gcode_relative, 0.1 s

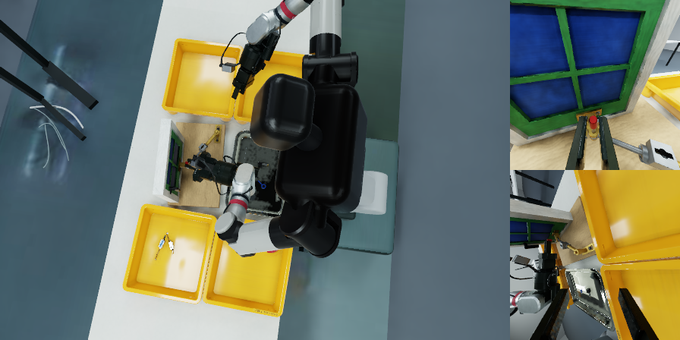R 276 -282 155, 28 65 -71, -28 -65 -71, 63. L 430 16 115, 96 -17 -24, -18 -98 0, 11. Camera 127 276 1457, 3 -20 -98, -99 -14 0

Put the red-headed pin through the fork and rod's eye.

T1 G91 G1 X0.0 Y0.0 Z0.0 A0.0 B0.0 C0.0 S62.8
T2 G91 G1 X-0.2 Y0.3 Z-1.3 A0.0 B0.0 C0.0 S0.0
